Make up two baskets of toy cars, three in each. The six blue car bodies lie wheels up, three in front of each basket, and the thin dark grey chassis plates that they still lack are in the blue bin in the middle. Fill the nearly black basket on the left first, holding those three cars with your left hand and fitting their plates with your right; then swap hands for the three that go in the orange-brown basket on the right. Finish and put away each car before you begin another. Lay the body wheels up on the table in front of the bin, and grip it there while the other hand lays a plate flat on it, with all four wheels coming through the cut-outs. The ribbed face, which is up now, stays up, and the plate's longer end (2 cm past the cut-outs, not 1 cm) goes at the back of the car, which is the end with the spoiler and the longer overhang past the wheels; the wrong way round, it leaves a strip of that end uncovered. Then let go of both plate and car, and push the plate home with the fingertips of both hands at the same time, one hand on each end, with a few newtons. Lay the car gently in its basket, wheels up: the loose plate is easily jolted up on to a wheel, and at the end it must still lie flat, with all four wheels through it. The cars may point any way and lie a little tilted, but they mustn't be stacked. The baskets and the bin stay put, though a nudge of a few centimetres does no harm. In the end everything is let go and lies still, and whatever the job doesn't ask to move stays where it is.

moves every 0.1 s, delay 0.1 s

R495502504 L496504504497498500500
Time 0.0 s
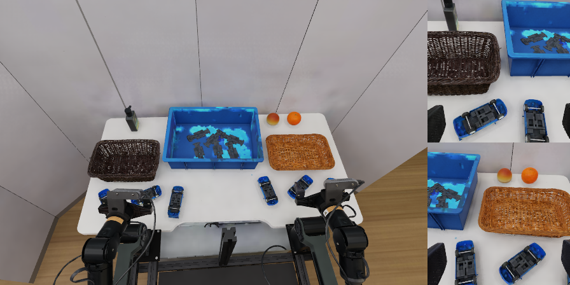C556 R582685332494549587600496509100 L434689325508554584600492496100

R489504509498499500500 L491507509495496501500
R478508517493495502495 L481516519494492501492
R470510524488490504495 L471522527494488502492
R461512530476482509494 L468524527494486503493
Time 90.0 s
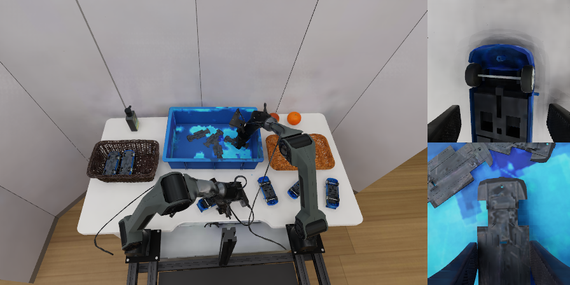C556 R529742412466594509537505593044 L501748340470593521542533416075

R490449473504490502490 L493476495500503480505
R489451471503489502490 L483477490500505467500
R488453469503488502490 L480482487499504457500
R488454467503487502490 L481484487499502453500
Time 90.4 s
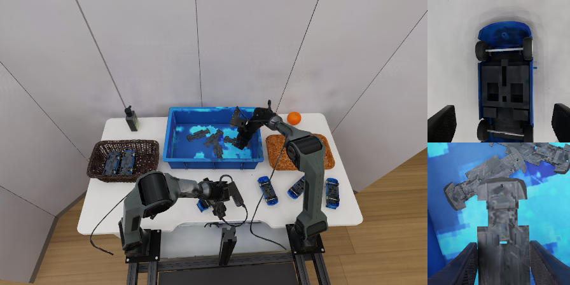C556 R527729403465593506527505596044 L496742338492597522546524414081

R487457464504486502490 L484493489500500458500
R487460462504486503490 L488500491502499464500
R486466460503486503490 L496507496503499475500
R485471458503486503490 L502509500503500484500
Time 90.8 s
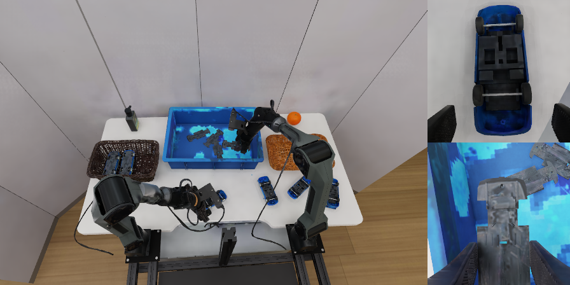C556 R525719391463593501513504599044 L489742333533592522552502415081

R484477456503487503490 L504506503504500491500
R483482454503487503490 L502505503503499496500
R483488454503486503490 L500503502502499498489
R483493455503485503490 L499501502501500499489
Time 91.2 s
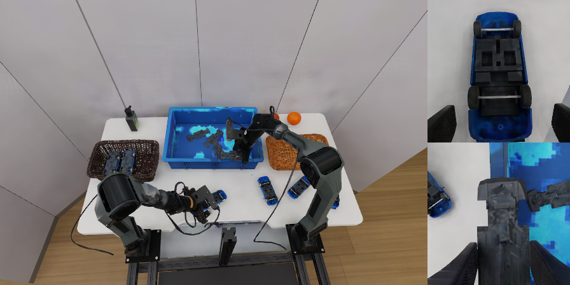C556 R522715375464593494499506600044 L490744333542587525553499415079

R483500458504484504490 L499501501500500500485
R483505462504483504490 L499500500500500500490
R483513466504481505490 L499500500500501500486
R483518470504479505490 L499500500500501500490
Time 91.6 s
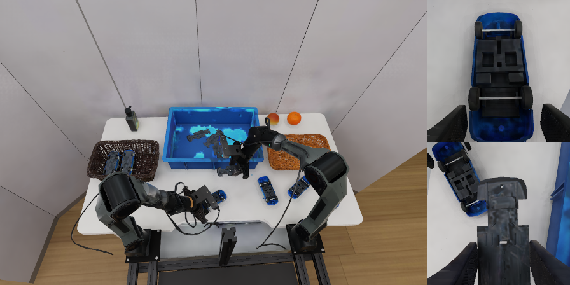C556 R519719359465593486480507598044 L490744333542587526553499415059

R482523474504479505490 L499500500500500500483
R480528477504479505490 L499500500500500500487
R478528481503482504490 L499501500502500498492
R476526484503485504490 L499503500502499496492
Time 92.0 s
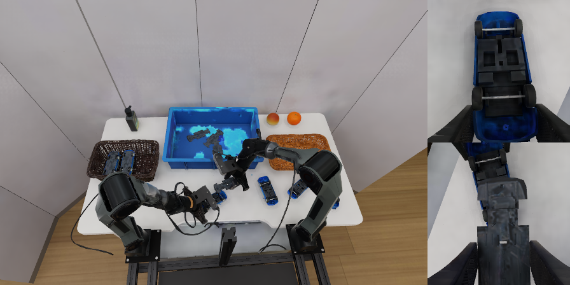C556 R515729349467592478457507590044 L490744333543587525552499415049

R477519489503491504490 L498505500505500492492
R478514491503495504490 L497508499507500489490
R482507495503498503490 L496510498507500488490
R485502497503499503490 L495510498507499488490
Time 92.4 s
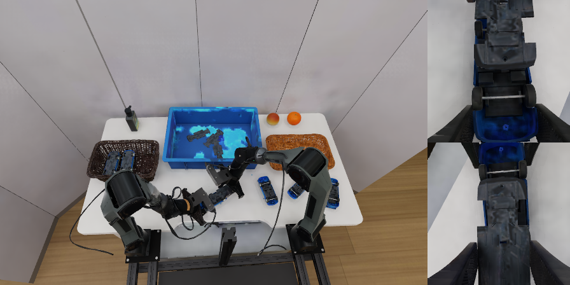C556 R509737344469591475448506585044 L490745333552580531552499415049

R490498500503499503490 L494510498505499492490
R492496502503500503490 L494508499503499495490
R494495502502500503490 L494507498
R494494502502500503490 L494506498
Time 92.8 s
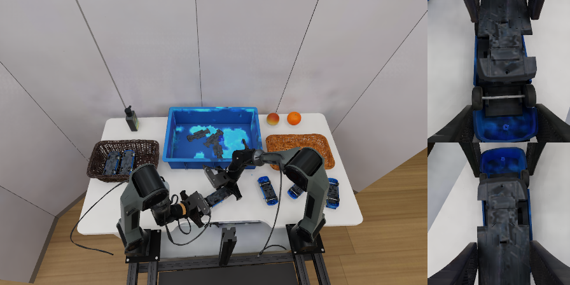C556 R508738343469592475447505585044 L491746333561570537552499415049

R495494502502500503490 L494506498499500503490
R495494502502500502490 L494506498499500503490
R495495502 L494506497499500503490
R496495502 L494505498499500503490
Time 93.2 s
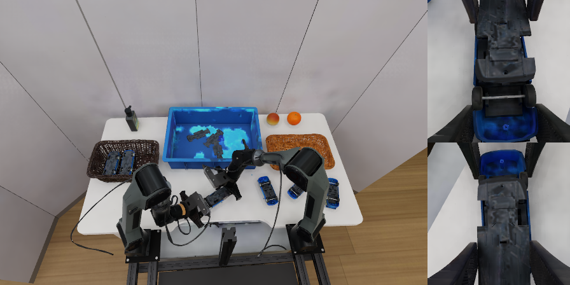C556 R507738343468591475447504585044 L491747333562569537552499415049

R497495503 L495505498499500503490
R498496503 L495505498499500503490
R498498502 L495504498499500503490
R499498502 L496504498
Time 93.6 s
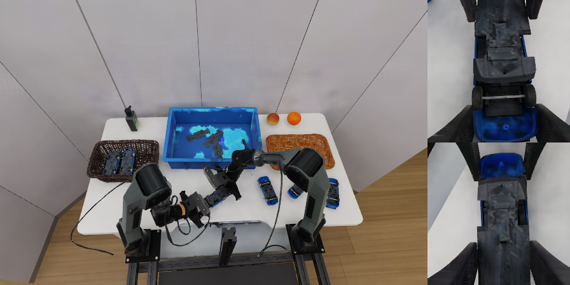C556 R507738343467591476447503584044 L490747333562569537552500414049

R499499502 L496504498
L496503499
L496503499
L496504498
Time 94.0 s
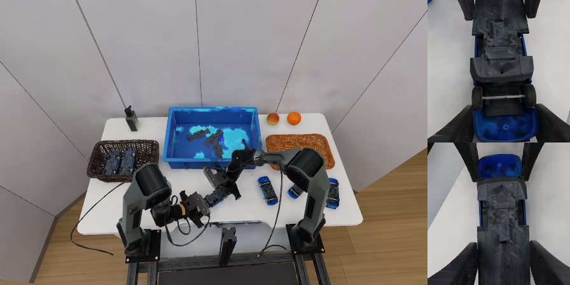C556 R506737344467591476447503585044 L490747333562569537552500415049

L497503498
R495500496500499500490 L497503498
R490500493 L497503499
R485502490501498500490 L497503498
R483504489501498500490 L497503498
R487506491 L497503498
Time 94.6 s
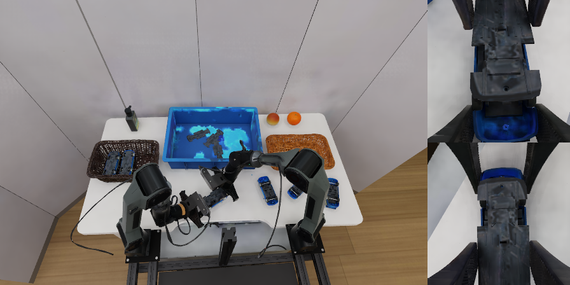C556 R503736341466591476445501583044 L490747334562569538552500415049

R491507493499499499490 L497503498
R496509496 L497503498
R498510498 L497503498
R500512499 L497503498
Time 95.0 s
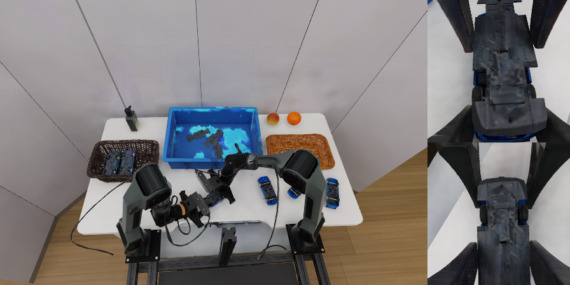C556 R500738339467591476444501583044 L490747334561569538552500415049

R500513499 L497503498
R500513498 L497503498
R501512497 L497503498
R502509497 L497503498
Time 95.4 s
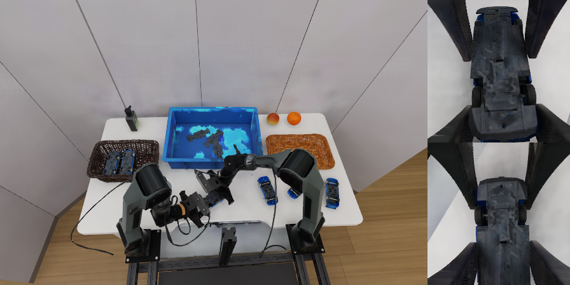C556 R499740340466591476445501583044 L490747334561569538552500415049

R503508496 L497503498
R504507496 L497503498
R504506496 L497503498
R504506496 L497503498
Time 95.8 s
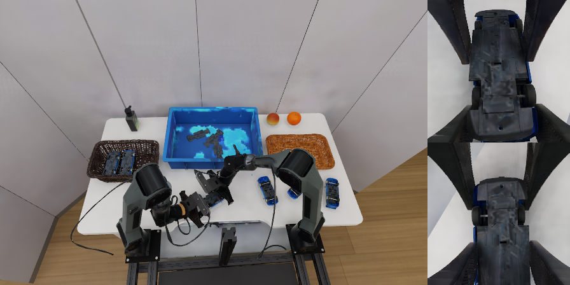C556 R499741340466591477445501583044 L490747334561569538552500415049

R504506496 L497503498
R504506496 L497503498
R503504497 L497503498
R501502499 L497503498
L497503498
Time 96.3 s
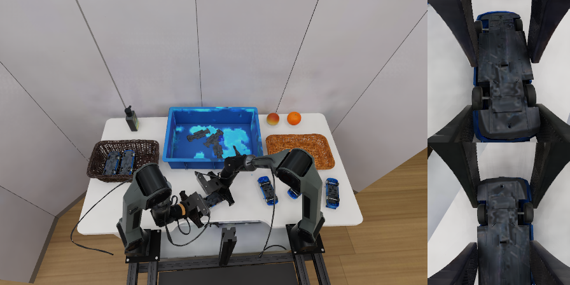C556 R500742339467591475444502583044 L490747334561569538552500415049

L497503498
L497503498
R500499500501500500514 L497503498
R500498500500500500509 L497503498
R500495500500500500512 L497503498
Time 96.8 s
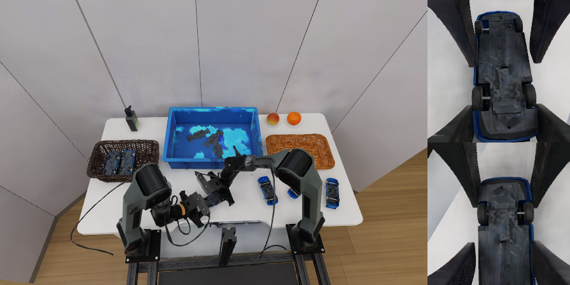C556 R500742339467591476444502583051 L490747334561569538552500415049

R500492500500500500507 L497502498
R500490500500500500506 L497502498498499502515
R500489500 L497501498498499502515
R505489503 L500485500499500500512
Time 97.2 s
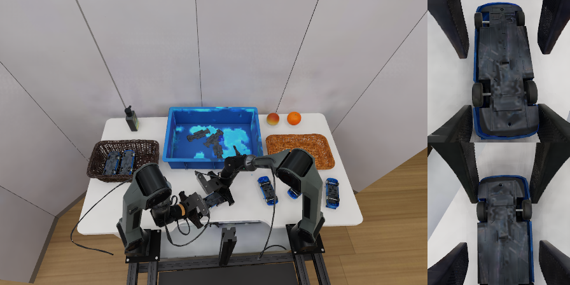C556 R500742339467591476444502583062 L488749332558573536552500415057

R509489507 L510462505503500494500
R518491514 L516454508504500492500
R526494518 L518456509503500493500
R524496515 L521467511503500493500
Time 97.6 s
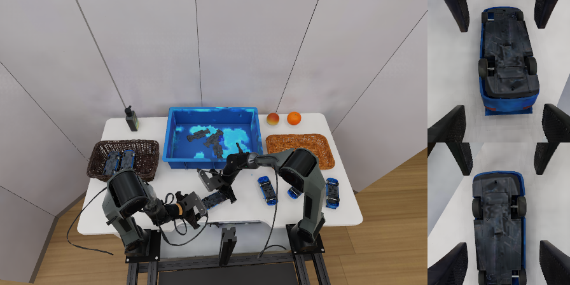C556 R503740342467591476445502584062 L485743331554577534553500415065

R520496509 L525474513504500492500
R512496504 L525479513504501492500
R507496500 L524480513505501491500
R504497499 L521481511505500491500
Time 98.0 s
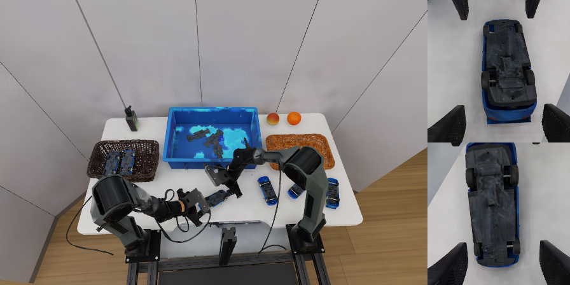C556 R508739346466591476445502584062 L487740332553578533553500415065

R504497498 L519482509505501491500
R503497498 L518483509505501492500
R503497498 L518483509505500492500
R502498499 L518483509505501492500
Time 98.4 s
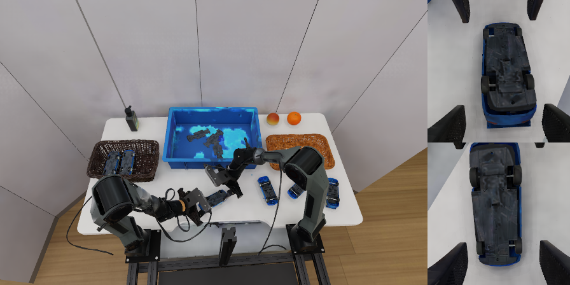C556 R508739346467591476444502583062 L488740333554577533553500415065

L515485508504501492500
L510488505503501494500
L506492502502500497500
L503496501
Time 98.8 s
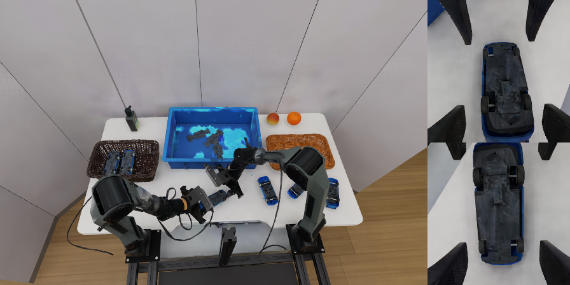C556 R509739345467591476444502583062 L492737334558573536552500415065

L501498501
hold
hold
hold
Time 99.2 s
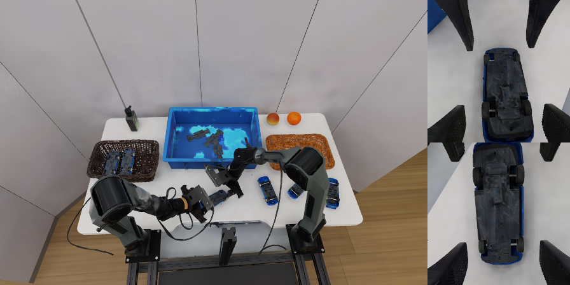C556 R509739345467591476444502583062 L492736335559572537553500415065

hold
hold
R500501500500500500462 L499503499499500500460
R500501500500500500462 L500504499499500500460
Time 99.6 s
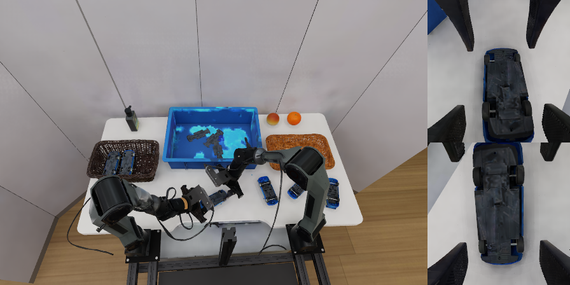C556 R509739345467591476444502583055 L492736335559572537553500415057

R500503500500500500461 L500507498500501500460
R500504500500500500479 L501510498500500500477
R500506500500500500493 L499513496500500500490
R500508500 L495516494
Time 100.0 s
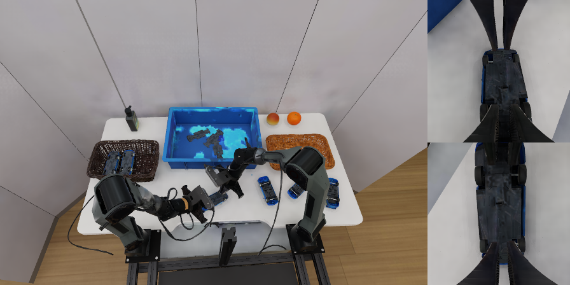C556 R509739345467591475443502582007 L493737335559572537553500415008

R499510500 L491517494
R499511501 L490516494
R499510501 L492513495
R499508501 L493511496
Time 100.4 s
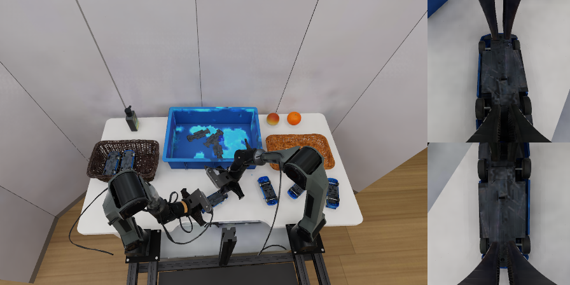C556 R510741344468591475442502582006 L492741333560571537553500415006

R498507501 L494509497
R498506502 L494507497
R498505502 L495506497
R499505502 L494506497
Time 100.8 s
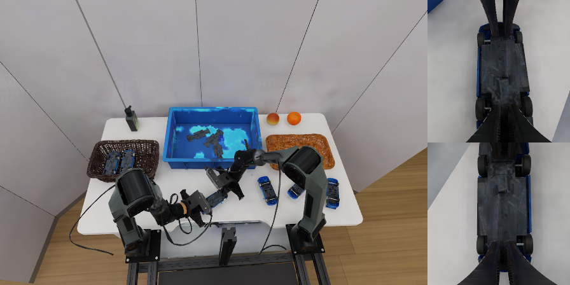C556 R510742344468591475442502582006 L491742333560571537553500415006

R499504502 L494506497
R499504502 L494506497
R499504501 L494506497498500502500
R499503500 L494506497
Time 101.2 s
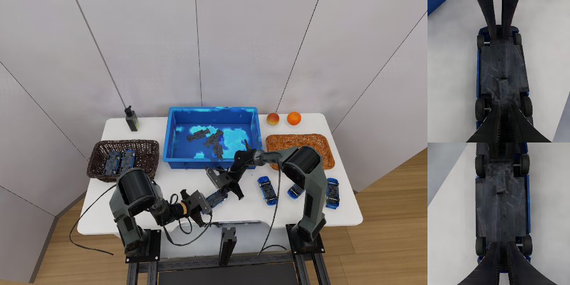C556 R509742345467591475443502582006 L492742333561570538553500415006

R500502500 L495505497
R500502500 L496505497
L496505498498500503500
L496505498
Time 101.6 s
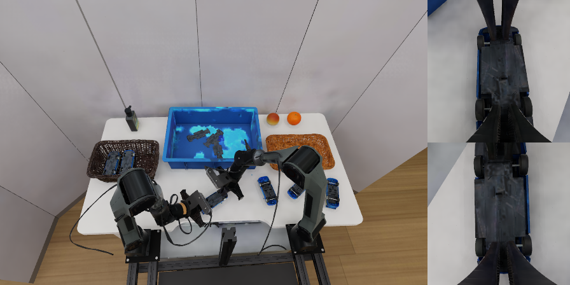C556 R509742345467591475444502583006 L492742333561570538553500415006

L496505498
L497503498
R500500500 L498501499499500501500
R500498500 L500498500500500500500
R500496500 L501494500
R500493500 L501491500
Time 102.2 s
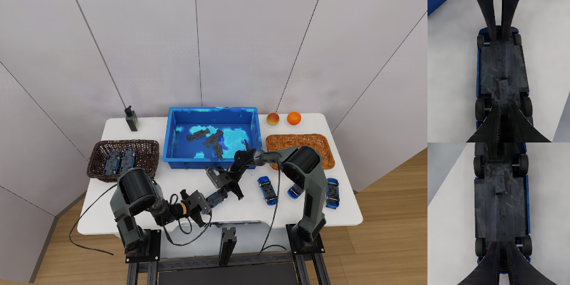C556 R509742345467591475444502583006 L492742333561570538553500415006

R500488501 L503484502
R500483502 L505477504
R503473502501508500508 L510475506499500502511
R506464502502516499508 L516475509498500503511
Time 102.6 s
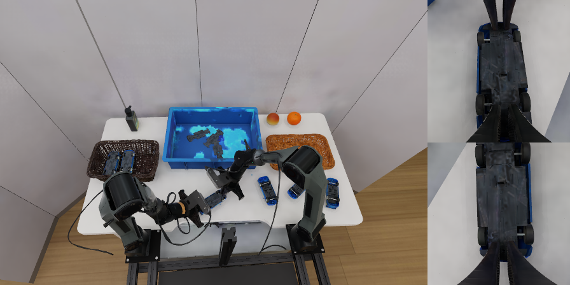C556 R510742345468592476445503583008 L489741332557574535553499415009

R517461502502531497514 L517479510495500508515
R527465500502541495510 L517482511493500512511
R535472501502547494514 L516485510491500515515
R538476503502549493510 L515486510490500517510
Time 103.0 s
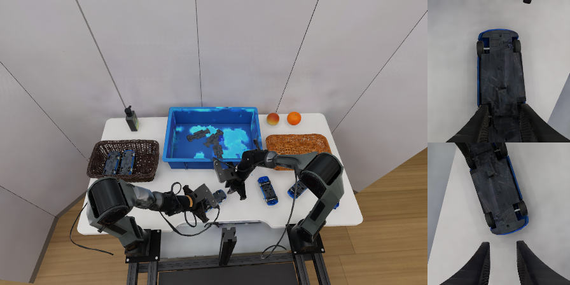C556 R517732345467594488477504597025 L493738334546585528554499416029

R545483503501551493515 L515488509489500520514
R552487504501553493511 L514491508488499522511
R557494504499554494515 L514491508487499523518
R560499504499556494511 L515491509486499524514
